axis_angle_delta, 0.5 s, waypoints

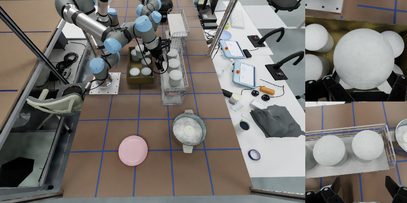R 498 -484 337, 37 -3 -93, -8 -100 0, 87. L 345 -139 177, -38 -5 -93, -13 99 0, 84. Camera 427 -1134 1008, 0 49 -87, 100 -1 -1

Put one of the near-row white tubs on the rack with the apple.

right position: 0.0 0.0 0.0; gripper: 8.8
left position: 16.4 18.8 5.5; rotation: 0.00 0.00 1.00 21.6; gripper: 4.4
